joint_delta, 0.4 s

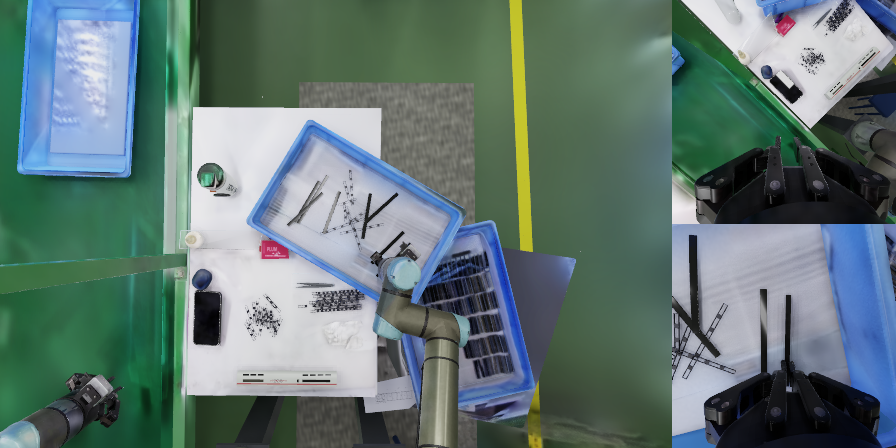R joints 75 -61 99 -126 -89 -148, 621 -224 36, -3 3 -100, -72 -70 0, 6. L joints 104 -101 98 -88 -90 240, 369 440 349, 0 1 -100, -72 -70 0, 23. Camera 707 -73 1323, 4 0 -100, 0 -100 0

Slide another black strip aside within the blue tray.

R502487490524500490516 L500500500500500500499
